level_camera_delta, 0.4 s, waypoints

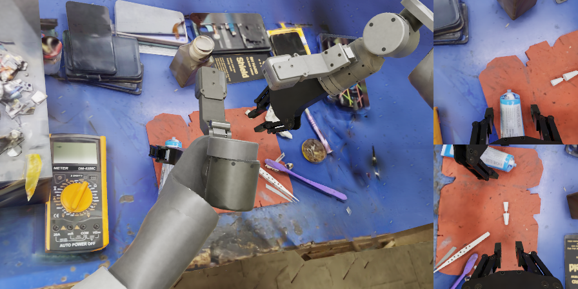R 322 633 356, -40 90 -16, -37 0 93, 21. L 189 677 292, 1 89 46, 100 -1 1, 54. Camera 708, 33 85 40, 93 -36 0

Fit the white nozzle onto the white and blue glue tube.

R505500501501500499499 L500510500500501500496
